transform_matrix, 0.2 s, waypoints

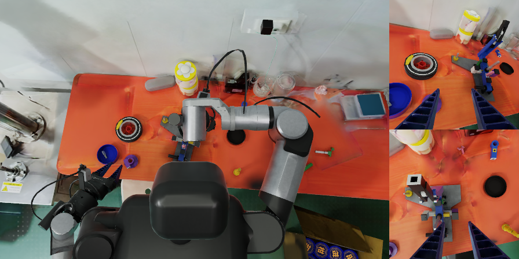R 385 -64 271, 36 -10 -93, -28 -96 0, 37. L 231 275 215, 83 -43 -36, -30 -89 35, 49. Camera 41 -34 1244, 31 0 -95, -1 -100 0
right matrix: 0.890 -0.275 0.364 0.385 -0.256 -0.961 -0.101 -0.064 0.378 -0.004 -0.926 0.271; gripper: 0.037
left matrix: 0.469 -0.304 0.829 0.231 0.179 -0.886 -0.427 0.275 0.865 0.349 -0.361 0.215; gripper: 0.049

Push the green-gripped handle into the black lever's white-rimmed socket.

right matrix: 0.876 -0.341 0.341 0.385 -0.333 -0.939 -0.085 -0.063 0.349 -0.040 -0.936 0.266
left gripper: 0.050
